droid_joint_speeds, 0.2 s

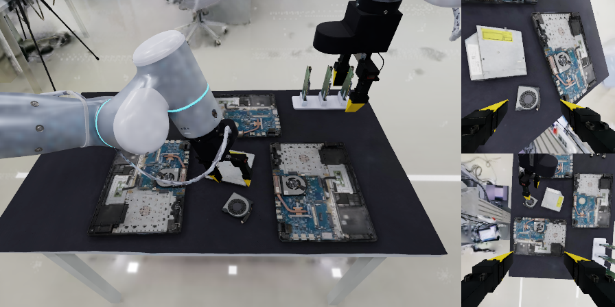R joints 57 -26 -23 99 -26 4 -49, 563 -230 343, 0 1 -100, 100 -1 0, 84. L joints -6 -44 -1 99 32 39 -10, 530 9 111, -10 -33 -94, -42 -84 34, 83. Camera 110 11 679, 67 0 -74, -4 -100 -3

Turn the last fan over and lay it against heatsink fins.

[0.00, 0.00, 0.00, 0.00, 0.00, 0.00, 0.00, 0.00, -0.26, -0.20, 0.17, -0.12, 0.26, -0.09, -0.14, 0.00]
